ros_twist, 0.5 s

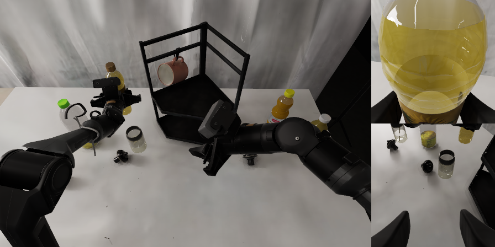R 280 -8 288, 31 72 -61, 92 -40 0, 52. L 554 287 188, 91 20 -35, 21 -98 -3, 58. Camera 2 1 717, 62 5 -79, 5 -100 -3

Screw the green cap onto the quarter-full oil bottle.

right_twist: {linear: {x: 0.000, y: 0.000, z: 0.000}, angular: {x: 0.00, y: 0.00, z: 0.00}}
right_gripper: {position: 0.053}
left_twist: {linear: {x: 0.022, y: 0.056, z: -0.098}, angular: {x: -0.01, y: -0.02, z: 0.19}}
left_gripper: {position: 0.017}
